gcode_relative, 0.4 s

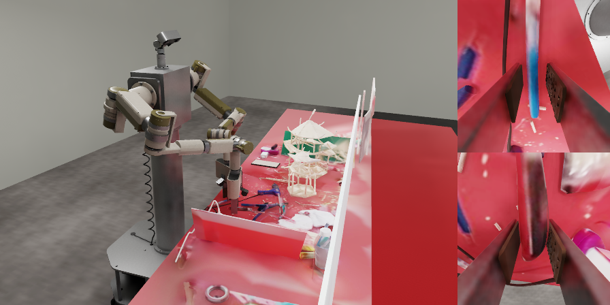R 447 -243 58, 0 1 -100, 22 -98 -1, 26. L 354 -78 25, 0 0 -100, -83 55 0, 24. Camera 938 -1679 866, -32 88 -34, 94 34 0

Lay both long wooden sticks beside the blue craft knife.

T1 G91 G1 X-42.8 Y23.8 Z0.5 A0.0 B0.0 C-27.0 S0.0
T2 G91 G1 X30.1 Y64.3 Z42.8 A-0.2 B-0.1 C-14.8 S24.4
